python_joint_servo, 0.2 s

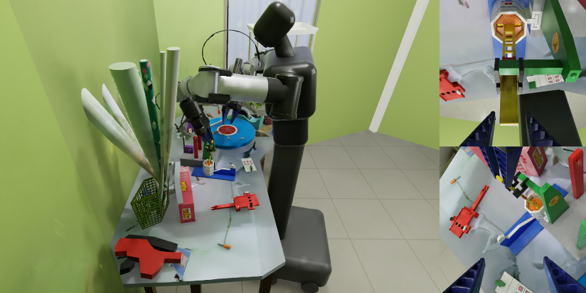R joints -37 -67 40 -142 -73 51 -62, 253 -16 240, 16 73 -66, 72 -54 -43, 59. L joints -101 47 -99 -81 126 82 40, 306 114 201, -40 -2 -92, 4 -100 0, 32. Camera 58 1124 886, 17 -81 -57, -98 -20 0
right.servo_j([-0.650, -1.175, 0.696, -2.473, -1.281, 0.889, -1.078])
right.gripper.move(0.059)
left.servo_j([-1.766, 0.821, -1.723, -1.409, 2.199, 1.427, 0.696])
left.gripper.move(0.032)

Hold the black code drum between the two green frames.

right.gripper.move(0.060)
left.servo_j([-1.768, 0.822, -1.721, -1.405, 2.201, 1.432, 0.697])
left.gripper.move(0.033)
